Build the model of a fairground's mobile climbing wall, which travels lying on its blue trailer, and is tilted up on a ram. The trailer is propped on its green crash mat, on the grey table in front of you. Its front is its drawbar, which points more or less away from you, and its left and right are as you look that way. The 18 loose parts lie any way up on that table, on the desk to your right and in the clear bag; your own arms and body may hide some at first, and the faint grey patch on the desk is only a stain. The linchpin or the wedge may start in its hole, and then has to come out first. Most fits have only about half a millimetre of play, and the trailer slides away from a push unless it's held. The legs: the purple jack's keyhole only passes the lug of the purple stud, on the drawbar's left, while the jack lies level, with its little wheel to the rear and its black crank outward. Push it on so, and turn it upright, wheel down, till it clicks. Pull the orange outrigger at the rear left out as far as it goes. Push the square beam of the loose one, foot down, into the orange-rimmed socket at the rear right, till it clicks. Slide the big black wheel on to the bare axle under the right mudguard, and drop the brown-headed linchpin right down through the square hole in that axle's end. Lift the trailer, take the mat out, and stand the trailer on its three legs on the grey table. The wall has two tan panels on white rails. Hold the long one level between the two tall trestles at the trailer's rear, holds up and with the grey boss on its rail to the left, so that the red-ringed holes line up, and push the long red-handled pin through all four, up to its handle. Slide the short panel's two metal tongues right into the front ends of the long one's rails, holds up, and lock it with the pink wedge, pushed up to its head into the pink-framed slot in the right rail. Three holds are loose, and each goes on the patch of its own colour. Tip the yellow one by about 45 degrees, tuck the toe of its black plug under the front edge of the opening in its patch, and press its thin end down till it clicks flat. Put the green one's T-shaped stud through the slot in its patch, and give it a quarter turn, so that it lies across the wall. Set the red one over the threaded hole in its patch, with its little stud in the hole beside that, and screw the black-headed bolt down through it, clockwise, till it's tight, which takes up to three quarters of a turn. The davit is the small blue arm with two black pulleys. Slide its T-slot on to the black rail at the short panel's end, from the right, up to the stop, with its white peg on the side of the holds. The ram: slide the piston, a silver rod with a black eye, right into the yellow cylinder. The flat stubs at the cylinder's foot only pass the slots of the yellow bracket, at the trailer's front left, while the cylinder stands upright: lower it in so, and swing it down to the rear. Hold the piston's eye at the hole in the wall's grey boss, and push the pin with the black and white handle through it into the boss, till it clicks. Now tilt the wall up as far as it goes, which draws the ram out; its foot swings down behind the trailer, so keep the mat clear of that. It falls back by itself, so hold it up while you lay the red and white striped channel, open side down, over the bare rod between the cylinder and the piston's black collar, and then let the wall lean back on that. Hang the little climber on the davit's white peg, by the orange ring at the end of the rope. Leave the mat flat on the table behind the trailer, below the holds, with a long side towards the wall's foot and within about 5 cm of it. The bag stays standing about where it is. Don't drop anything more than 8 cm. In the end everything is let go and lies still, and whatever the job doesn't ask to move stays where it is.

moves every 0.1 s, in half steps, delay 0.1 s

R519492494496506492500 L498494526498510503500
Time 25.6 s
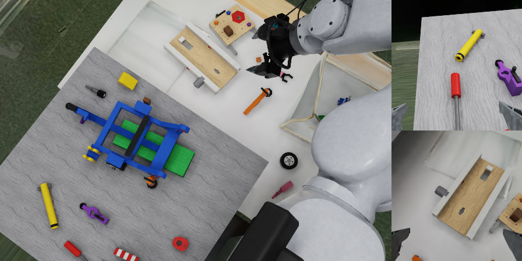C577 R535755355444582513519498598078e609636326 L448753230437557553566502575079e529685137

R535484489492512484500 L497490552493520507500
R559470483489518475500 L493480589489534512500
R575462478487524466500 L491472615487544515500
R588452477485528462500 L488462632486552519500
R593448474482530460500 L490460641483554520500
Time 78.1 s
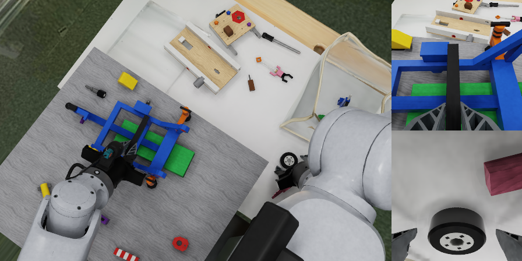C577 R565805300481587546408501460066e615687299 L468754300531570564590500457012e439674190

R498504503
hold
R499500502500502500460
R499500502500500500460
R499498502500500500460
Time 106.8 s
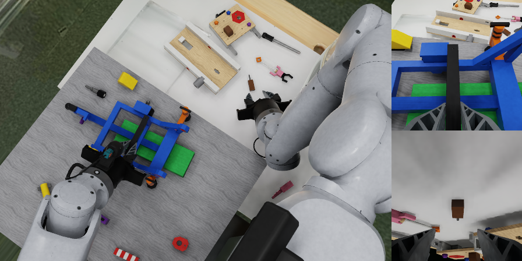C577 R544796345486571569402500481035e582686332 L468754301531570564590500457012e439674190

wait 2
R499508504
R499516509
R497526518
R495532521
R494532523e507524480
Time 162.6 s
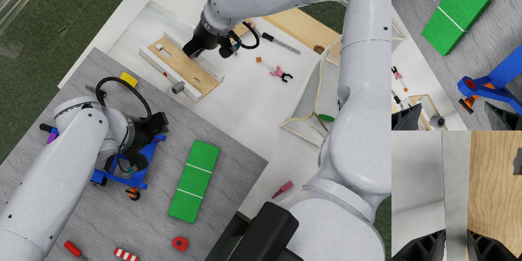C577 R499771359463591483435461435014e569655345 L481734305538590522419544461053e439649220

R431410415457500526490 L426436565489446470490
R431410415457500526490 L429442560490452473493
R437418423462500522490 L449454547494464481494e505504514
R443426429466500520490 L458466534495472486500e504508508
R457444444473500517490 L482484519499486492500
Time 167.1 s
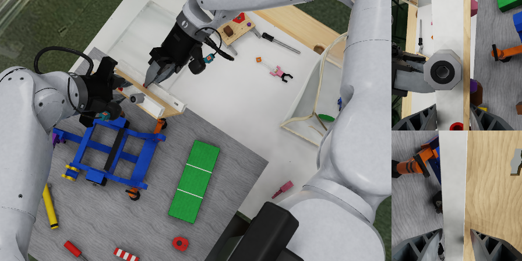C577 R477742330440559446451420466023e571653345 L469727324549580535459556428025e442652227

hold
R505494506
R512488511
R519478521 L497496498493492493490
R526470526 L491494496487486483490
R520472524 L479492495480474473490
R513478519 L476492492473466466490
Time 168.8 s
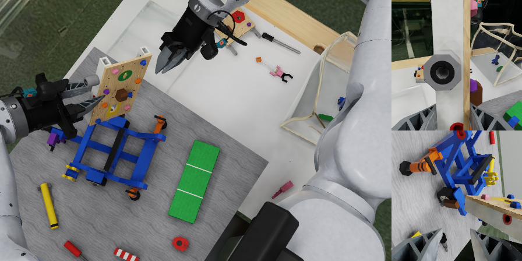C577 R483737336441559446451420466023e576649344 L455720319577541548559480422025e445668226

R487490491508500499500 L471518486464458454490
R476484485517502497500 L472518484466458455490
R460466473528502498500 L475520484467458454490
R451458469540502497500 L475520484467458454490
R441444459544502497500 L477520484469464458490
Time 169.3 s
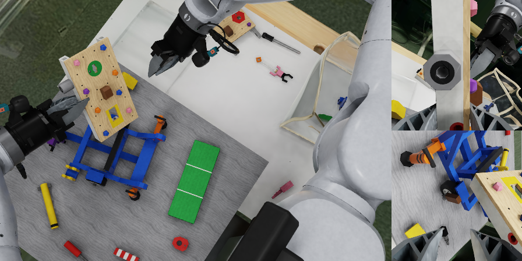C577 R478735334443571458446429454023e577647344 L448723317570529565565437457025e443674217

R437442457545502496500 L480518483472468460490
R434442452548500495505e444456509 L484514488479474470490e503530455
R433444449549500494505 L490510490485482479490e504526464
R442450451545498493500 L496502495494490488490
R445454453542496493500 L501502496
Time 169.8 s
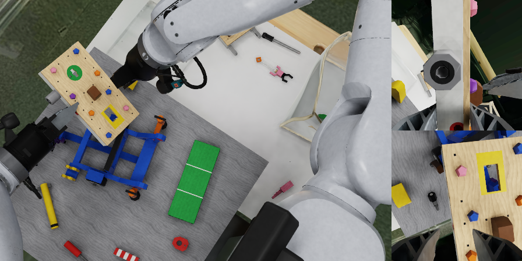C577 R464723326447585496439459432027e568638345 L444726315561525575552416486025e442680207

R457466464532498496500
R466474468524496498500
R484490481511498498500
R492496487
R498500496
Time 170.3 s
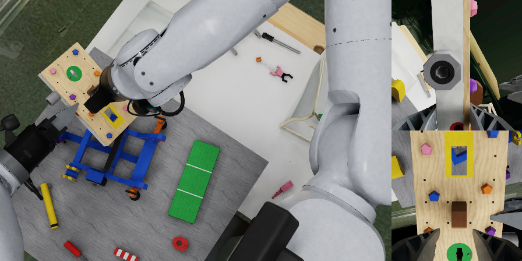C577 R456717320450585514438476425027e551631343 L444726315561525575551415487025e442680206

hold
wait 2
R493510500
R489520502
R482532504500496500500
R479542505
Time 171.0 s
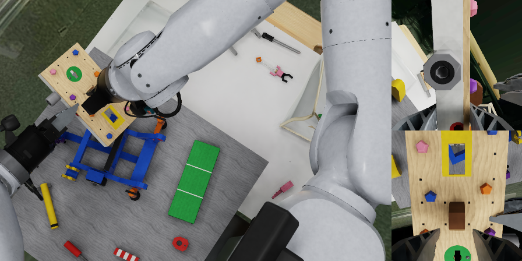C577 R454719320449585514439476425027e549632343 L444726314561525575551415487025e442681205

R485536504
R490526500
R493514500
R497510500
R499504502
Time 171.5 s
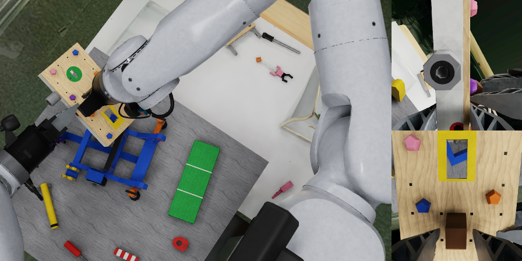C577 R451725321449585513440476424027e545634343 L444726314561525575551415487025e442681205

hold
R500500500500500500473
R500500500500500500473
R500502500500500500486
R500502500500500500485
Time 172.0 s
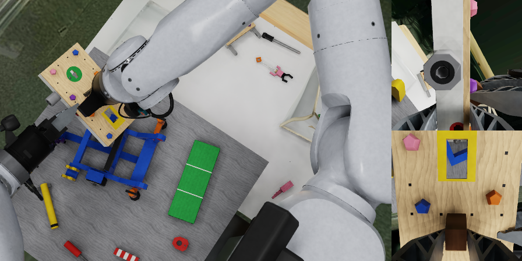C577 R451725321449585513440476424016e544634343 L444727314561525575551415487025e442681205

R500502500500500500485
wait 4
L499500502500500500514
L499500502500500500509
L502500501500500500507
R497496500
R497496500
R497496500 L498504499
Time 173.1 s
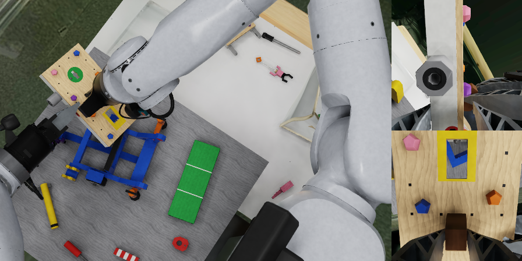C577 R451726321450585513439476424016e544634343 L444726315561524576551415487034e442681206

R497496500 L498504499
L498504499
L498504499
L498504499
L498504499
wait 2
L489498487
L480496476
L475492460
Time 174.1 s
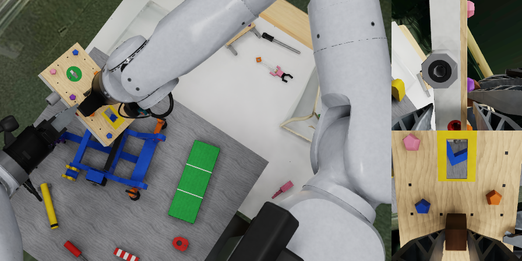C577 R450725321449585513440476424016e544634343 L443726313561525576551415487034e442680204

L476490451
L516512430
L557534415501500498500
L582548404
L584548405
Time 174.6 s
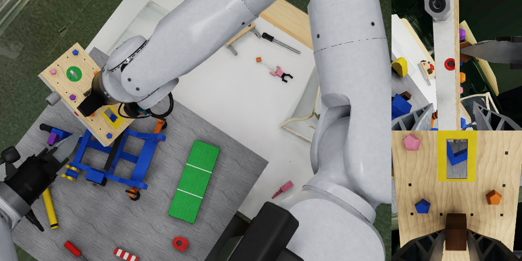C577 R450725321449585513440476424016e544634343 L449730295560524576551415487034e443681185

R511496481500496490490 L586546405502502497500
R523492462498492482490 L586548405e537514411
R533490437501484471490 L579546411e539512422
R545494424503478462490 L571538423
R557508415505472459490 L555528441
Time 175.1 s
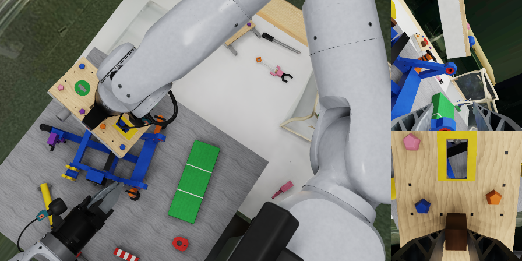C577 R459725310468594509443488419016e538631340 L469741273561523576550415485034e449683166

R567522415506470457490 L543524454
R571538423506470457490 L522512476
R565546434505472462490 L509504491
R554542453507478470490
R542536466506482477490
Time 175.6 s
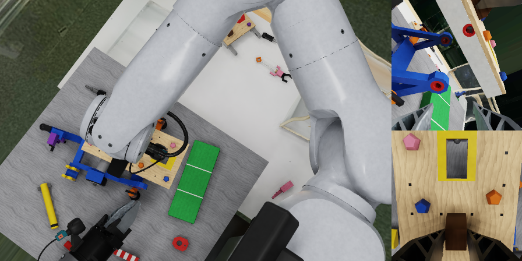C577 R473732293497600509461508408016e524629333 L474744267562523575549414486034e452682160

R522522484501490488490
R509510494
R502504501
R500502503
R502502504
R503502502
R502502501
R502502501
R502502501
R502502501
R502502501
R502502501
hold
R500508503
R500512503
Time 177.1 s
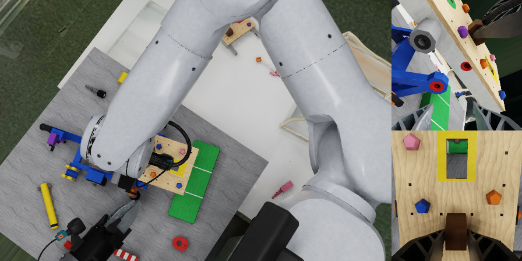C577 R477735290504599511468511406016e520630331 L474744267561523576550414485034e452682160

R499512502
R500508500
R500508500
R498508499
R498510499
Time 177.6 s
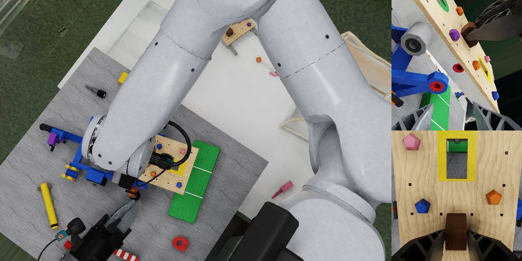C577 R477738291504599510468511406016e519632331 L474744267561523576550414485034e452682160

R498508499
R501506498
R500504497
R499504494
R497502493
